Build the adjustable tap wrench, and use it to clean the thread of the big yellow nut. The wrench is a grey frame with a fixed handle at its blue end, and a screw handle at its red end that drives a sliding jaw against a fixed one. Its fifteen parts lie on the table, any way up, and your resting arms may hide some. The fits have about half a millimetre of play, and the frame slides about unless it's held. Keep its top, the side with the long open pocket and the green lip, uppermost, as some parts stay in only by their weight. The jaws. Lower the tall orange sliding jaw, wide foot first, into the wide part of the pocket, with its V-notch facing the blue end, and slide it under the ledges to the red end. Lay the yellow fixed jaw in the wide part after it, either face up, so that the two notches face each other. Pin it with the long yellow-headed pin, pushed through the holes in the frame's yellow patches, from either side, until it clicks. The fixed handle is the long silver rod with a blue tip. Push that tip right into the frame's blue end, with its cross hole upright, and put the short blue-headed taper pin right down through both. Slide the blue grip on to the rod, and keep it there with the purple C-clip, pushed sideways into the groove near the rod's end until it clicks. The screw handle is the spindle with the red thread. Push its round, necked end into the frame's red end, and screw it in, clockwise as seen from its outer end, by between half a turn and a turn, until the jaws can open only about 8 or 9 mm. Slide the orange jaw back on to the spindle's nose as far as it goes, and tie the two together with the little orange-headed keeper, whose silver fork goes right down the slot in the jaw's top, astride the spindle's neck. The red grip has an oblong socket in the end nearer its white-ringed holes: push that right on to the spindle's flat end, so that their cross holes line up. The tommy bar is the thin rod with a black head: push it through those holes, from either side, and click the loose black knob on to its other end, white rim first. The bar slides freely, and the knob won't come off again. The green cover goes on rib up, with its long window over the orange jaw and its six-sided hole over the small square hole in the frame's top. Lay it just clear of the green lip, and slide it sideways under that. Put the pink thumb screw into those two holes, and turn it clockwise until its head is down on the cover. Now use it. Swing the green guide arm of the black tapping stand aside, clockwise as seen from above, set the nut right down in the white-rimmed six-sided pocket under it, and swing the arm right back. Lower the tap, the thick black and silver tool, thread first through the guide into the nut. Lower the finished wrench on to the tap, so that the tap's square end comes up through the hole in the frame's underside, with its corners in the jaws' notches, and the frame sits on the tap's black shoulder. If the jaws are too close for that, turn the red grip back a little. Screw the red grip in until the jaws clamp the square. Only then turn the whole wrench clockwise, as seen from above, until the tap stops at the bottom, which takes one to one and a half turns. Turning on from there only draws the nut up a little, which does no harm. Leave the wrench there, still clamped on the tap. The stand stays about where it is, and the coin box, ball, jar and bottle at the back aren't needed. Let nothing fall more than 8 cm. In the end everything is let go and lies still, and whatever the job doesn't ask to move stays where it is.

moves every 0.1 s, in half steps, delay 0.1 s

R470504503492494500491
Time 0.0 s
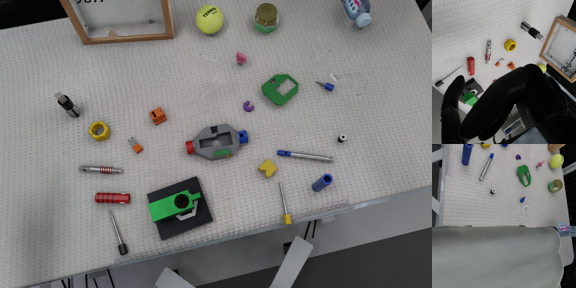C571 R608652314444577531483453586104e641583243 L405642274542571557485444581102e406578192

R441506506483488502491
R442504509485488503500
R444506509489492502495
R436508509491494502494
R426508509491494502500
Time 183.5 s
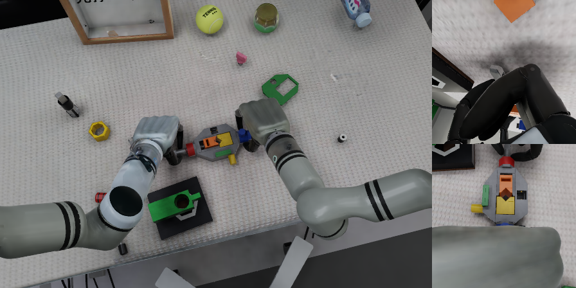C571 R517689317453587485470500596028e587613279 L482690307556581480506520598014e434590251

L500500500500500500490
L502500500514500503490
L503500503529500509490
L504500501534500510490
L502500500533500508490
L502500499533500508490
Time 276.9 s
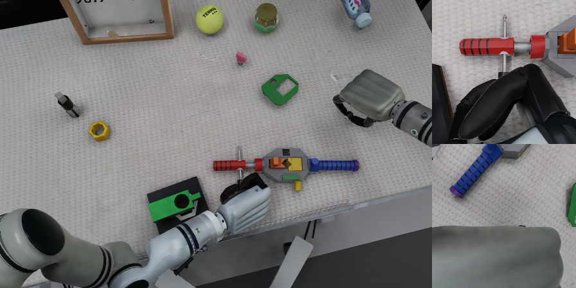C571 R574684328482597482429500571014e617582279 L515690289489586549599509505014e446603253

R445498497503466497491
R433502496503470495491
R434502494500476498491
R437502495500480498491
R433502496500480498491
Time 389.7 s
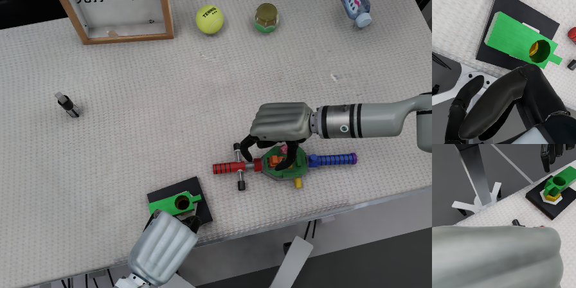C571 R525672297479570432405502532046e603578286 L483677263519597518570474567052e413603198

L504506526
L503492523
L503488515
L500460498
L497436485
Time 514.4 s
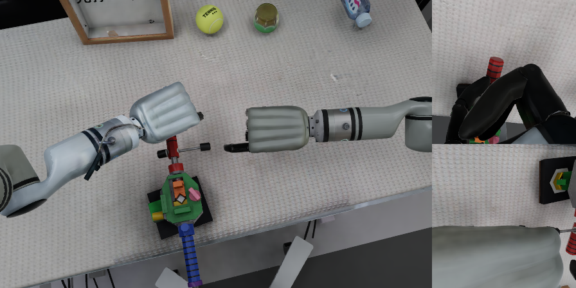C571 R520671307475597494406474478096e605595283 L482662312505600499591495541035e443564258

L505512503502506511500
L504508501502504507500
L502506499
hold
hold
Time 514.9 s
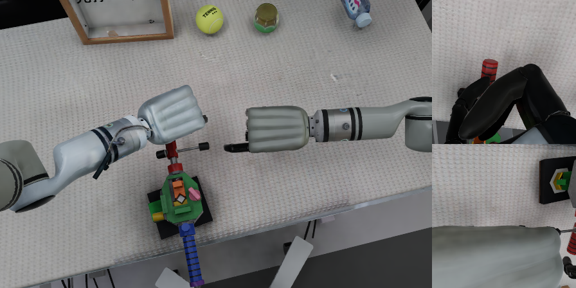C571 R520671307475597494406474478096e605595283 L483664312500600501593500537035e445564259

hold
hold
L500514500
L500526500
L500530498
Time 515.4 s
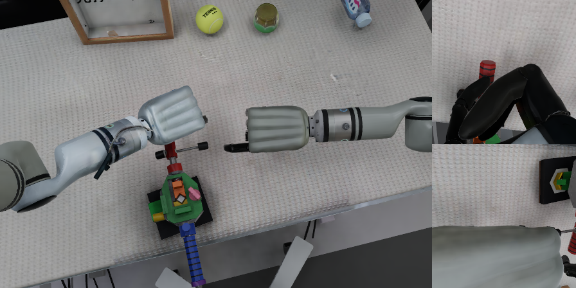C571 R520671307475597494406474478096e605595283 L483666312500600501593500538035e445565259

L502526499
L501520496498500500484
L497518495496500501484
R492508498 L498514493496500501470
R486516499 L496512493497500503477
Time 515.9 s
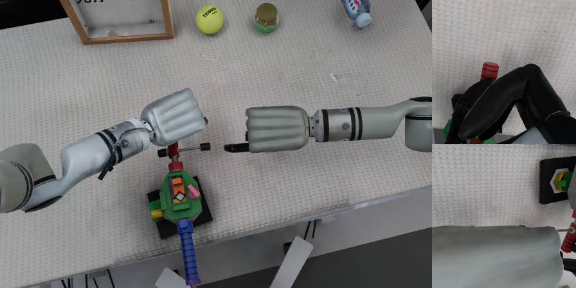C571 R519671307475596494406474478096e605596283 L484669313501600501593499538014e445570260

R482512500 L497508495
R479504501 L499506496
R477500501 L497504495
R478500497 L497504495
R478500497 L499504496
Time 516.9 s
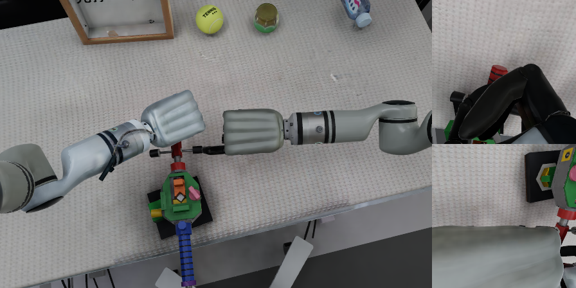C571 R509673306474596494406474478096e600598284 L483670313500600500593500538000e445571260

R549484504 L500502498501500486500
R561476503 L500502498503500472500
R561474505 L500502498501500469500
R551480502 L501502496502500476500
R541484502 L500502498503502480500
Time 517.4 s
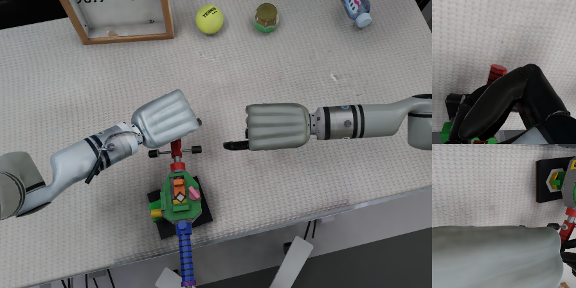C571 R520668307474596494406473478096e606592283 L483670313517599501591484538000e440579257

R524492502 L500504498501502488500
R519492498 L500504498502500492500
R521492497 L500502498500500492500
R522492501 L500502498500500490500
R518494500 L500504498502500492500
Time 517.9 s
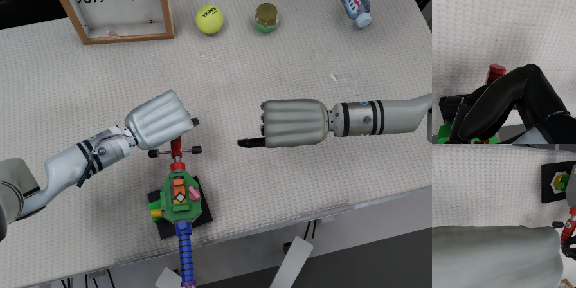C571 R526665308474596494406473478096e610589282 L483670313528596502589473538000e438587255

R516496500 L500504498501500494500
R516496500 L500504498499502494500
R516496500 L500502498499502494500
R516496500 L500502498501500494500
R511498498 L500504498
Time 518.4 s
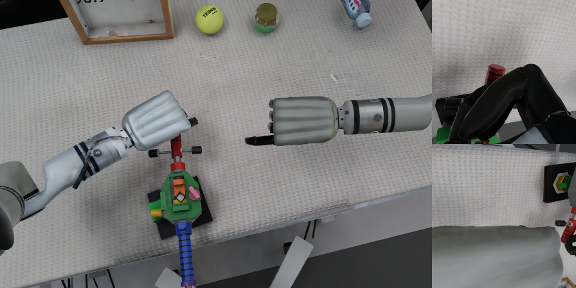C571 R530663308474596494406473478096e611587281 L483670313534594502587467538000e437592253

R506500499 L500504498
R504502499 L500504498
R504502499
R504502499
R504502499
hold
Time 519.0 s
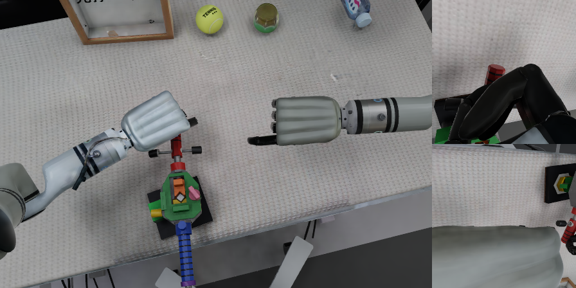C571 R531663308474596494406474478096e612587281 L483670313535593503586466538000e437593252

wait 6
L500504498500500500514
L500504498500500500512
L499504498498500501506
L497506497
L499506498
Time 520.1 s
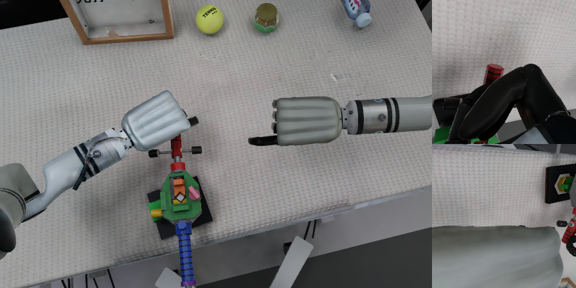C571 R531663308475597494406474478096e612587281 L483670313536593503586466538004e437593252

L499506498
L497506497500502502515
L497506497500502502515
L497508497500500502509
L495510497499500504505
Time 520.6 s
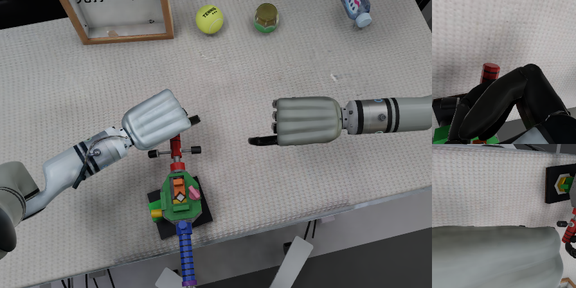C571 R531663308475597494406474478096e612587281 L484669313537593503586465537014e437593253

L495510497499500504505
L495510495
L495510495497500503507
L495512497498500501507
L495512497497500503505
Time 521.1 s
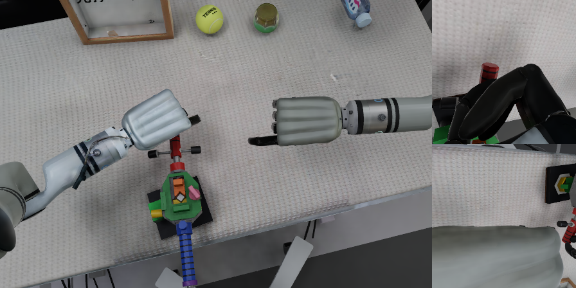C571 R531663308475597494406474478096e612587281 L484669313537593503586465537017e437593253

L495512495
L495512495
L493512494
L493510494497500503520
L493508494497500503520
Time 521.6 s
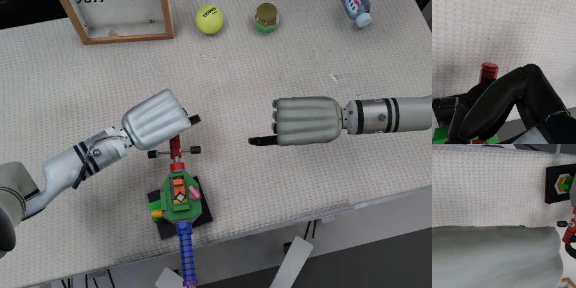C571 R531663308475597494406474478096e612587281 L484668313537593504586465537022e437592253

L494498492497500503512
L494488490497500503506
L496470493
L499454498
L498462508
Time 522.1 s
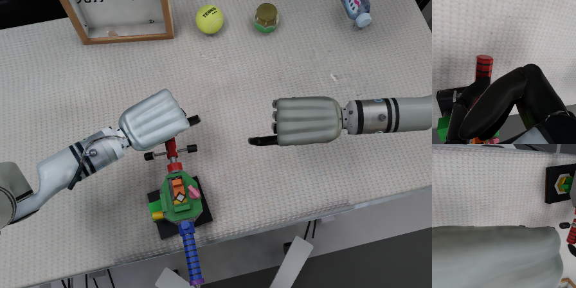C571 R531663308475597494406474478096e612587281 L483665311535594501586467538035e436587254

L497478512
L500488508
L500488508
L500490508
L501492506
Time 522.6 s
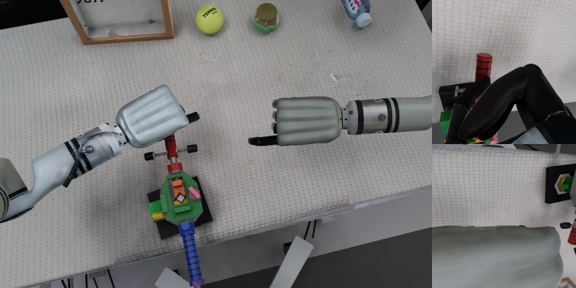C571 R531663308475597494406474478096e612587281 L483662311535594501587467538035e436583254

L501494504
L501496502
hold
hold
hold
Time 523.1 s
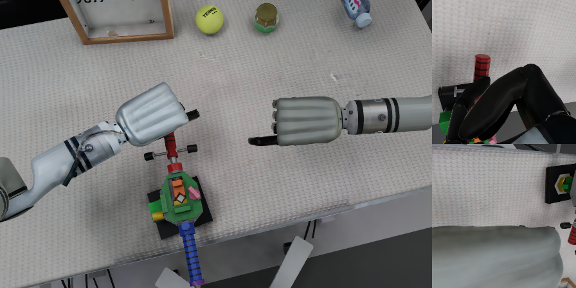C571 R531663308475597494406474478096e612587281 L483661312535594502586467538035e436581254

hold
L496486499505500514500
L492474500510498527500
L487478501509498531500
L480494497509498531500
L479512495509498531496
L481522495507496529500
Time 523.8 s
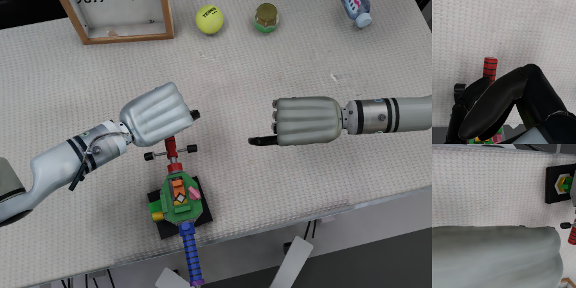C571 R531663308475597494406474478096e612587281 L481658312512599512592485536035e437568256

L487518495504498517500
L493516496502498511500
L494518499503498511500
L497520495500498508500
L501518496500500508500
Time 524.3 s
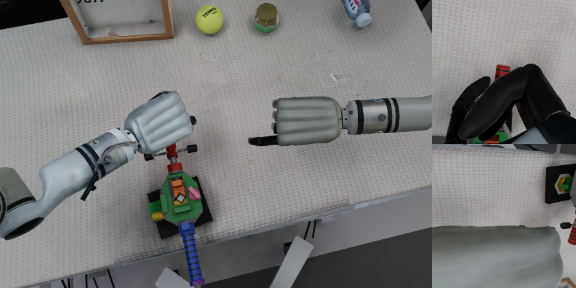C571 R531663308475597494406474478096e612587281 L478662311497598517593497537035e439566257

L500516498502500509500
L501518496502500509500
L499516496501500506500
L501508496
L500504498
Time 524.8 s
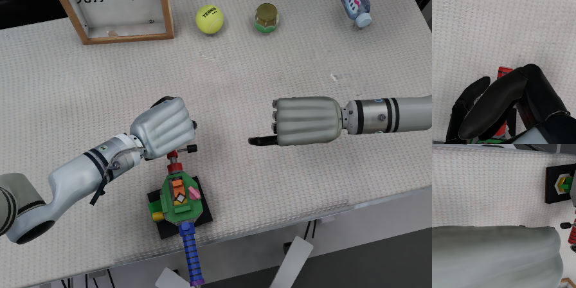C571 R531663308475597494406474478096e612587281 L478665311490598519593502537035e440568257

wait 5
L500510498
L500518498
L500520498
L500512500
L500510500
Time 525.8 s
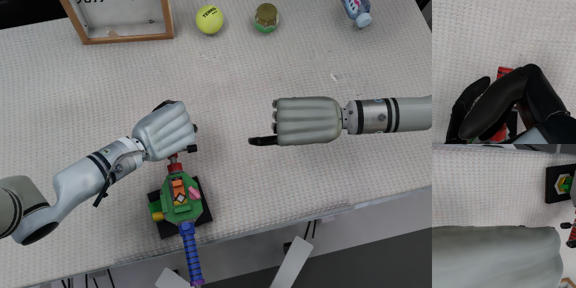C571 R531663308475597494406474478096e612587281 L478668311490598519593503537035e440570258

L502510500
L502514500
L500508500
L500506500500498500487
L500504502500500500487
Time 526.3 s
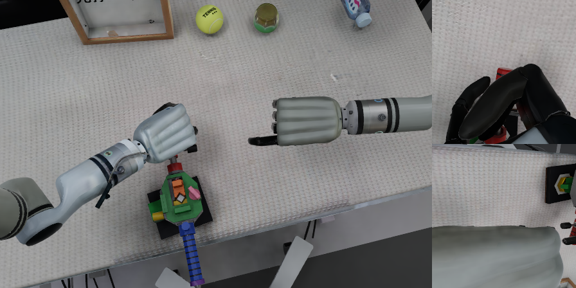C571 R531663308475597494406474478096e612587281 L478671311490598519593503537033e440573258

L500504500498500500473
L498502500500500500478
L498502500500500500483
L500502500500500500483
L500500498500500500483
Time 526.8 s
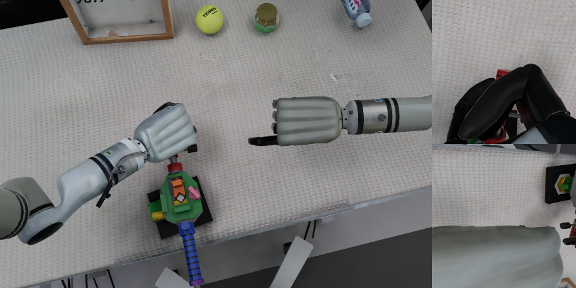C571 R531663308475597494406474478096e612587281 L478671311490598519593502537021e440574257

L500500498503500486490
L500500498504498474490
L498502500508498469490
L504500499508500469490
L504500499508498469490
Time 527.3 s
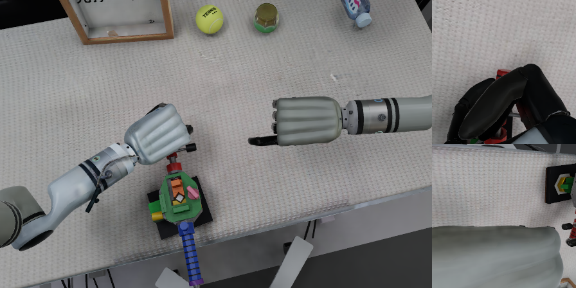C571 R531663308475597494406474478096e612587281 L477672311507597522591485538021e436583254

L504498499508498469490
L504498499505498481490
L504498499504500493490
L506498499
L504498499
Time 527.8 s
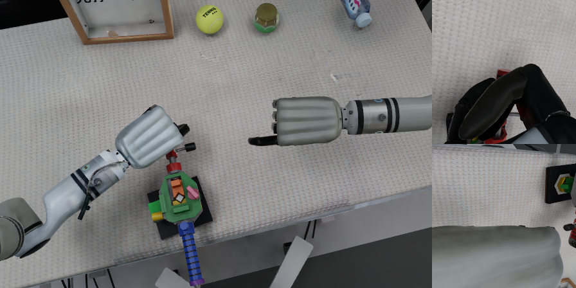C571 R531663308475597494406474478096e612587281 L477672311522594526587469538021e433594250

L504498499
L504498499
L504498499
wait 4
L500500498500500500514
L500502500500500500509
L500500498498500500521
L495498497500500502517
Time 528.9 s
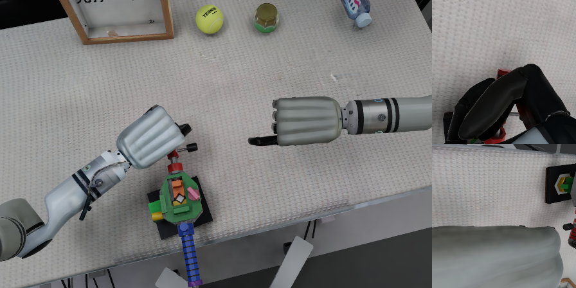C571 R531663308475597494406474478096e612587281 L478671311524594526587468538025e433593250

L488474497501500504510
L484454500501498504505
L462440497
L442436492
L428448491
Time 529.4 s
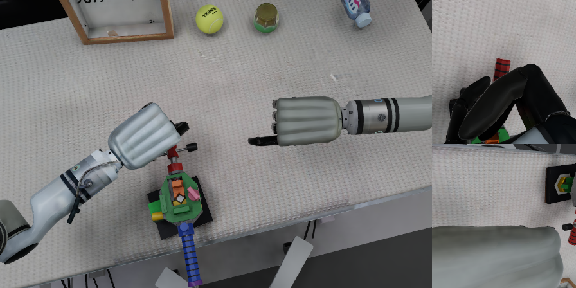C571 R531663308475597494406474478096e612587281 L476662308524594525587467538034e430585250

L426460490
L430472491
L426480490
L425486488
L427490488
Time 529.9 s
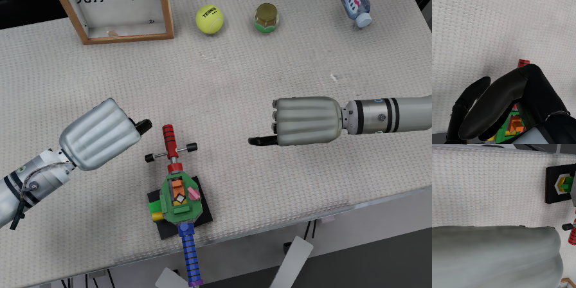C571 R531663308475597494406474478096e612587281 L460652305524594526587467538034e424577246

L452494494
L460502496
L460506494
L458508494
L466506496
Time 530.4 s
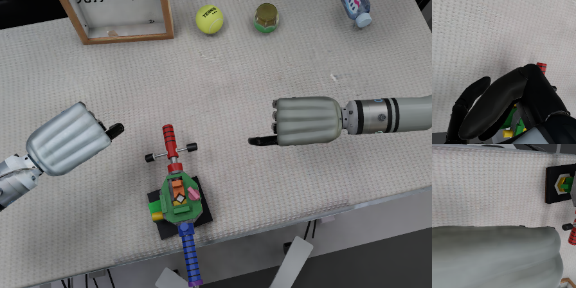C571 R531663308475597494406474478096e612587281 L450651303524594526587467538034e421578242

L472504497
L476504498
L476506496
L476506496
L476506496
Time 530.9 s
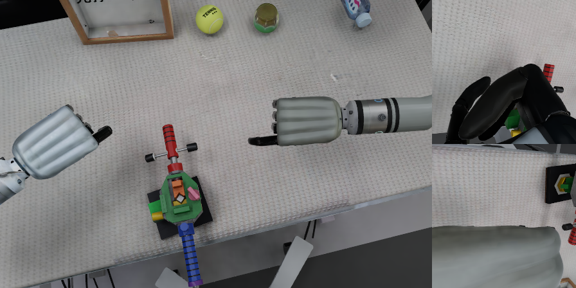C571 R531663308475597494406474478096e612587281 L445652301524594526587468538034e419581240

L480504499
L485504501
L489504502
L491504502
L491502502
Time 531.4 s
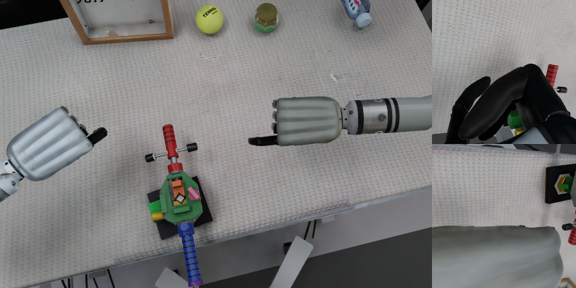C571 R531663308475597494406474478096e612587281 L444652301524594526587468538034e419582239

L491502502
L489502502
L491502502
L494500501
hold
hold
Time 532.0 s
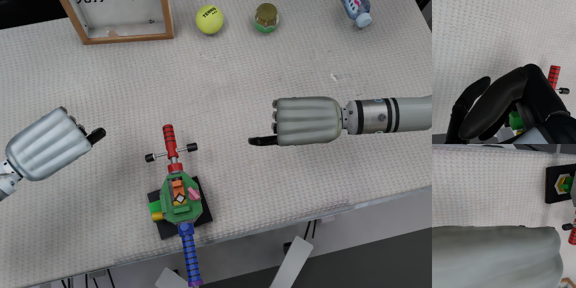C571 R531663308475597494406474478096e612587281 L443652301522594526587469538034e419582239

hold
hold
hold
hold
hold
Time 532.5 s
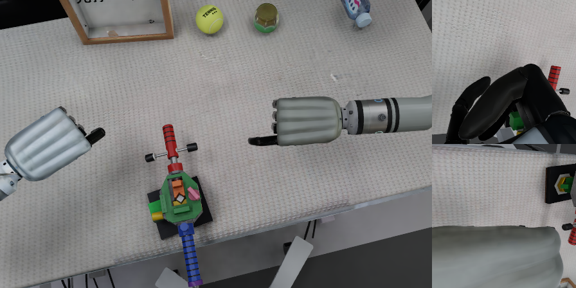C571 R531663308475597494406474478096e612587281 L443652301522594526587469538034e419582239

hold
hold
hold
hold
hold
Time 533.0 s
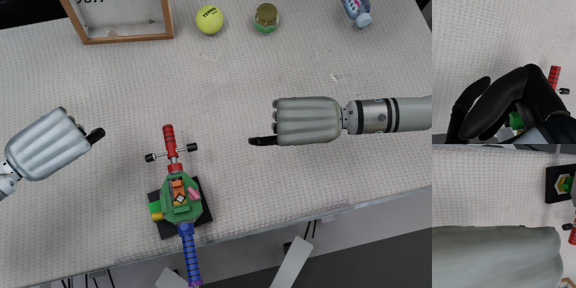C571 R531663308475597494406474478096e612587281 L443652301522594526587469538034e419582239

hold
hold
hold
hold
hold
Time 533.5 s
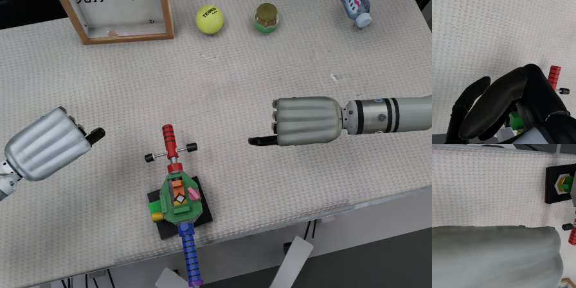C571 R531663308475597494406474478096e612587281 L443652301522594526587469538034e419582239

done
